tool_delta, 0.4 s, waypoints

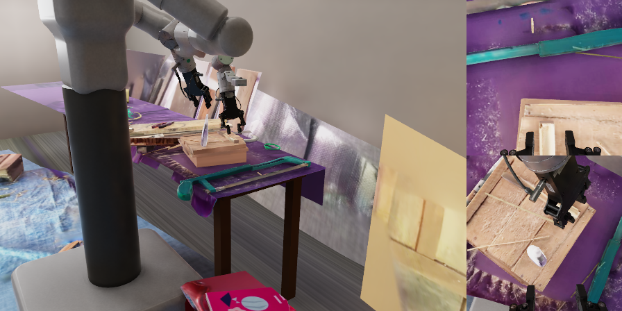R -105 268 1334, 27 88 39, 82 0 -57, 44. L 2 382 1414, 17 92 -35, -92 2 -38, 34. Camera 500, 0 32 95, 100 0 0

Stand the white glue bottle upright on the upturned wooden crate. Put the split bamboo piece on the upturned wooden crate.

R500500500500500500501 L499502454500501500501
